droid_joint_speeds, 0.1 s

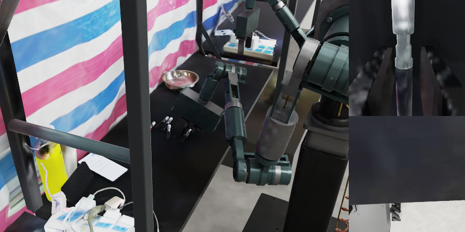R joints -70 74 101 -112 17 134 -4, 428 -419 138, 1 1 -100, -2 -100 -2, 80. L joints -100 -98 151 -97 12 99 31, 435 101 17, 34 -1 -94, -94 0 -34, 15. Camera -53 1131 816, 39 -75 -54, -88 -47 1

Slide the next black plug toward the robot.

[0.00, 0.00, 0.00, 0.00, 0.00, 0.00, 0.00, 0.00, 0.00, 0.00, 0.00, 0.00, 0.00, 0.00, 0.00, 0.70]
